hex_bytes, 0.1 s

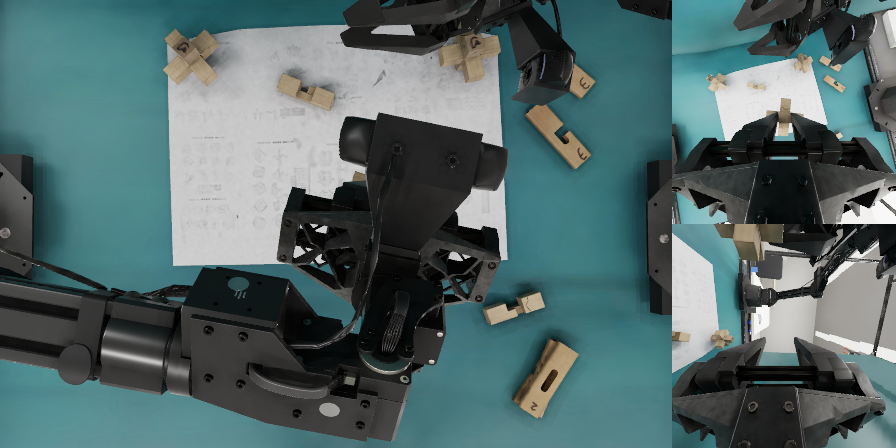R 19 458 174, -92 -1 -40, 3 -100 -3, 48. L 46 462 36, 12 83 55, 98 -1 -20, 18. Camera 698, 0 100 2, 100 0 0

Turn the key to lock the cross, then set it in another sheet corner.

80E7FD8007F68098043D57A88E38C471280395CFFF
